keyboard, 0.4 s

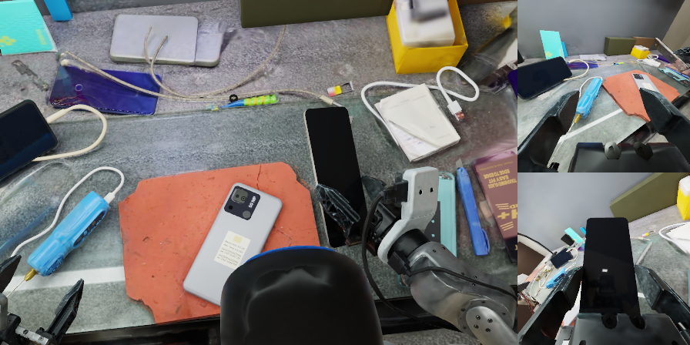R 107 770 345, -54 25 80, 77 53 36, 72. L -247 769 232, 40 18 90, 92 -11 -38, 82. Camera 882, 0 90 43, 100 0 0

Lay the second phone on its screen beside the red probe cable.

R> a57 r19 w15 i10 q11 j16 x41 L> d32 r35 w60 i6 e16 l20
